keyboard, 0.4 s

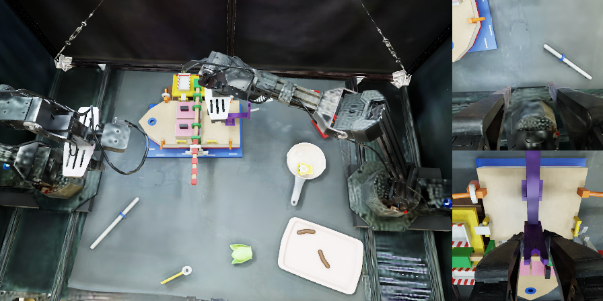R -22 761 406, 4 100 2, 3 2 -100, 22. L -282 663 234, 17 99 -1, -6 0 -100, 45. Camera 899, 0 94 35, 100 0 0

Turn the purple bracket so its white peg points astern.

R> f6 x11
